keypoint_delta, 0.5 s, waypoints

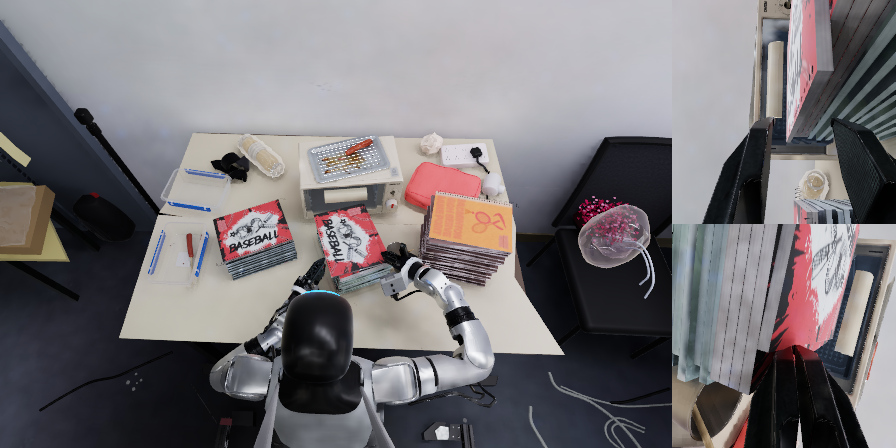R 116 901 445, -62 45 65, -31 -89 33, 0. L -50 910 421, 53 2 85, 0 100 -2, 33. Camera 1037, -1 86 52, 100 2 0

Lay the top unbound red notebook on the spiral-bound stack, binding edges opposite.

R477500492500501500499501500 L500500500500495500500504500
